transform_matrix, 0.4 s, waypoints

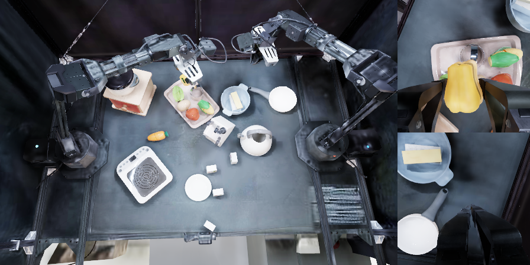R 298 -202 152, -3 27 -96, 97 26 4, 0. L 248 43 133, 8 -11 -99, -86 -51 -1, 40. Camera -275 18 974, 34 -1 -94, -3 -100 0
right matrix: -0.260 0.965 -0.030 0.298 0.928 0.258 0.269 -0.202 0.267 0.042 -0.963 0.152; gripper: 0.000
left matrix: 0.507 -0.858 0.079 0.248 -0.851 -0.513 -0.111 0.043 0.136 -0.011 -0.991 0.133; gripper: 0.040

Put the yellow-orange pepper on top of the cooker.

right matrix: -0.261 0.965 -0.030 0.298 0.928 0.259 0.268 -0.202 0.266 0.042 -0.963 0.153
left matrix: 0.497 -0.863 0.094 0.093 -0.858 -0.504 -0.100 0.119 0.134 -0.031 -0.991 0.130; gripper: 0.000
